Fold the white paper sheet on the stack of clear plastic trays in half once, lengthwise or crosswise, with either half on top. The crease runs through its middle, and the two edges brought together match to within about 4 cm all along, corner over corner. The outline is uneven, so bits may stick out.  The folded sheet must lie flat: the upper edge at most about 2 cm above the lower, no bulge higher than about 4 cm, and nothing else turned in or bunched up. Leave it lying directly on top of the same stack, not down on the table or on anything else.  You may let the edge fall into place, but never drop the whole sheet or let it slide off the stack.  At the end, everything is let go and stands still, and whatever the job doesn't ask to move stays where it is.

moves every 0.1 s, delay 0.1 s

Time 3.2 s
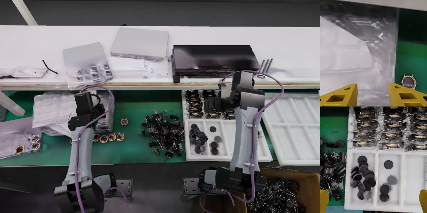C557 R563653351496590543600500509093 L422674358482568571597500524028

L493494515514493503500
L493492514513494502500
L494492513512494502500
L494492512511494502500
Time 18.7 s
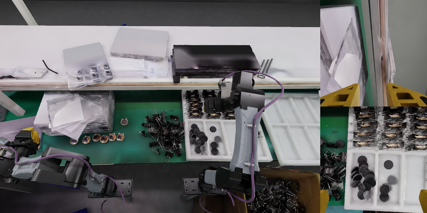C557 R563653351496590543600500509093 L361667324494508599505401509024

L501487496500499505500
L501487496501500505500
L502486496501500505500
L502485496501501505500
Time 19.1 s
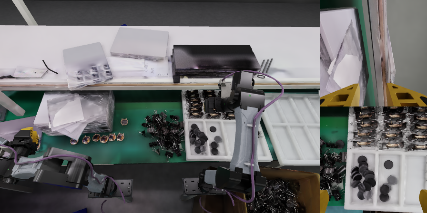C557 R563653351496590543600500509093 L361666324493510599506401510024

L501486497501501505500
L501489498502501504500
L502496499
L502499500
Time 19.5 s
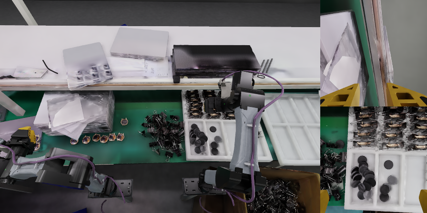C557 R563653351496590543600500509093 L360663323492509599511401510024

L502501500
L502502500
L502503500
L502503500
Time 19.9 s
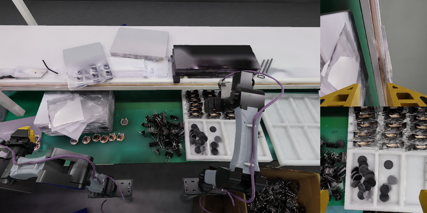C557 R563653351496590543600500509093 L361662323492508599512401509024

hold
hold
hold
hold
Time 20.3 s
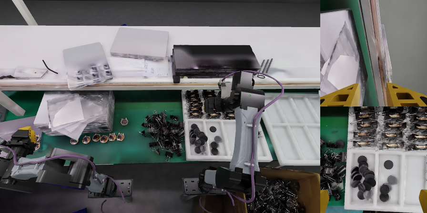C557 R563653351496590543600500509093 L361663323493508599511401508024

hold
hold
hold
hold
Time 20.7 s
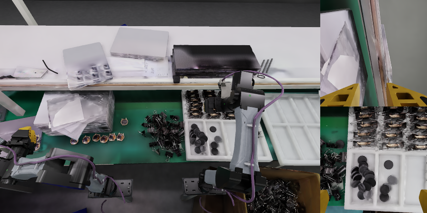C557 R563653351496590543600500509093 L361663323493508599511401508024

hold
hold
hold
hold
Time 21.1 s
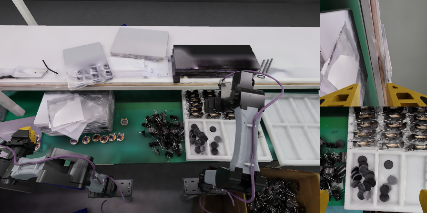C557 R563653351496590543600500509093 L361663323493508599511401508024

hold
hold
hold
hold
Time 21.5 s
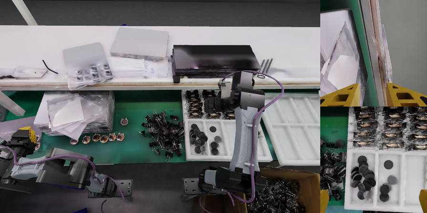C557 R563653351496590543600500509093 L361663323493508599511401508024

done
